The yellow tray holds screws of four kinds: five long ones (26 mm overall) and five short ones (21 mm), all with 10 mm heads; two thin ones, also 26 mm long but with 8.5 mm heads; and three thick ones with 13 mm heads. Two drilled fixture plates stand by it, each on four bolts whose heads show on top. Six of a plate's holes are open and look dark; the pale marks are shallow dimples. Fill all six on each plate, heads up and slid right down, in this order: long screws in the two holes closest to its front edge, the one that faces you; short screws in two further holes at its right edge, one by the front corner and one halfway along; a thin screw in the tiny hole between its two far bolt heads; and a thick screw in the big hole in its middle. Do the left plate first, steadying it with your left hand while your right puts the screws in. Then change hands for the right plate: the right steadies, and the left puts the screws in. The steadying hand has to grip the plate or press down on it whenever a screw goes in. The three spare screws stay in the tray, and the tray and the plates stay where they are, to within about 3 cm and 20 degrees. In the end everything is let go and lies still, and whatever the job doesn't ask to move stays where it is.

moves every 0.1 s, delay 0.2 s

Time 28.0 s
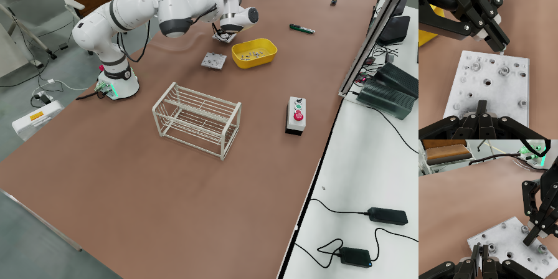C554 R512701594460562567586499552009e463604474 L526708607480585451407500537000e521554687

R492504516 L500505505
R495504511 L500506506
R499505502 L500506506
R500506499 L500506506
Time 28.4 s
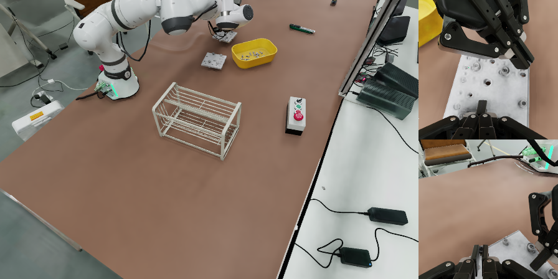C554 R508703601460563567586499552009e464604477 L526708607480584450407500537000e521554687

R499504499 L500506506
R497502501 L500506506
R500501501 L500506506
R504501499 L500506506
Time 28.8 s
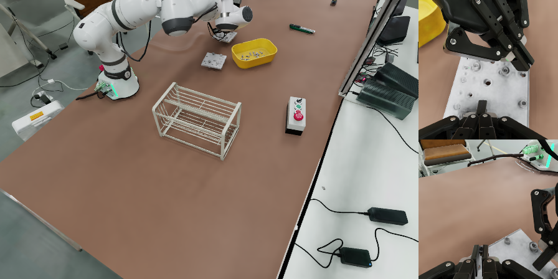C554 R507704601460562567586499552009e464605477 L526708607480584450407500537000e521554688

R502501500 L500506506
R497502502 L500506506
R499502502 L500506506
R505501501 L500506506
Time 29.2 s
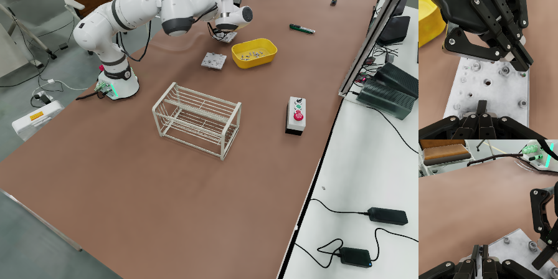C554 R507704601460562567586499552009e464605477 L526708607480584450407500537000e521554688

R503501501 L500506506
R497502503 L500506506
R499503502 L500506506
R505502500 L500506506
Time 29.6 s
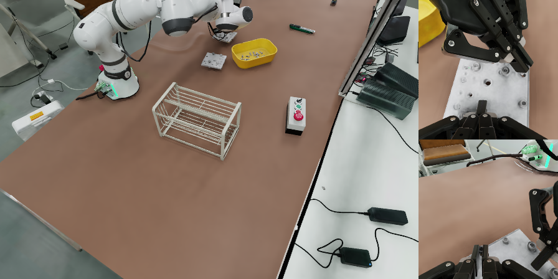C554 R507704602460562567586499552009e465606477 L526708607480584450407500537000e521554688

R504502498 L500506506
R499503500 L500506506
R499503500 L500506506
R500502500 L500506506
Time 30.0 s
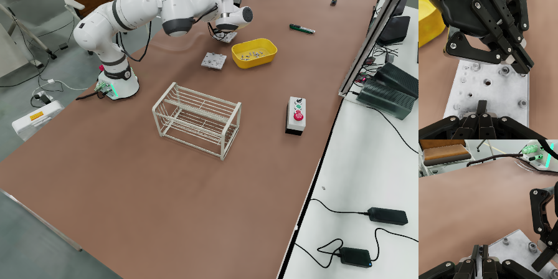C554 R508705601460562567586499551009e465606478 L526708607480584450407500537000e521554688

L500506506
L500506506
L500506506
L500506506
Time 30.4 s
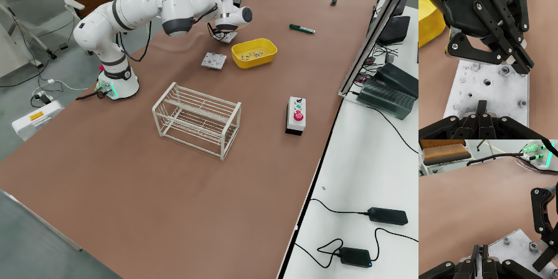C554 R508705601460562567586499551009e465606478 L526708607480584450407500537000e521554688

L500506506
L500506506
L500506506
L500506506
L500506506
L500506506
L500506506
R500501500 L500506506
R500502500 L500506506
R500503500500500500514 L500506506
R500503500500500500505 L500506506
R500502500500500500505 L500506506
L500506506
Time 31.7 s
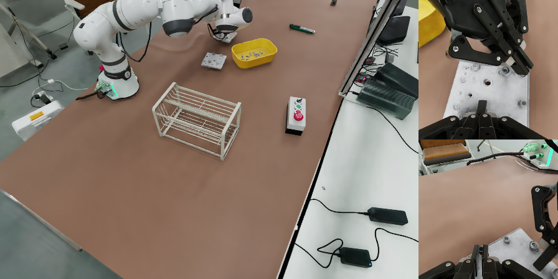C554 R507706601460562567586500552017e465607478 L526708607480584450407500537000e521554688

R503494497 L500506506
R505488494 L500506506
R515479481494499494500 L500506506
R523475471489498489500 L500506506
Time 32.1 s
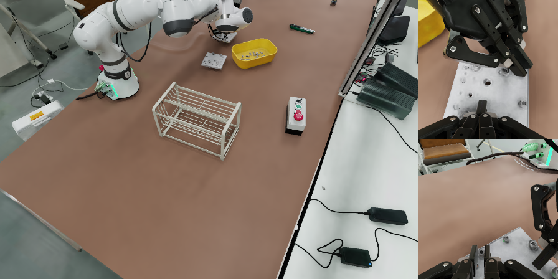C554 R509704601460563567586499552014e464603478 L526708607480584450407500537000e521554688

R531479461481497482500 L500503503
R535487457478496477500 L500501500
R539497455475496475500
R539500457474495475500
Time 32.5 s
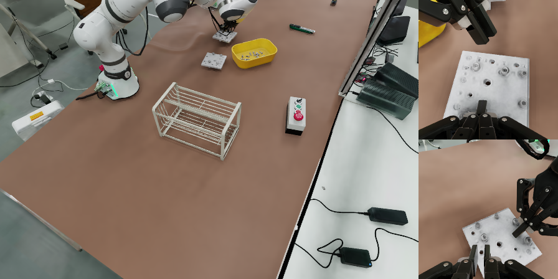C554 R523695585477585548582491557014e457590482 L526708607480585450407500537000e521554688

R540504456472494475500
R540505457472494476500
R541508457472495477500
R542510457472495478500
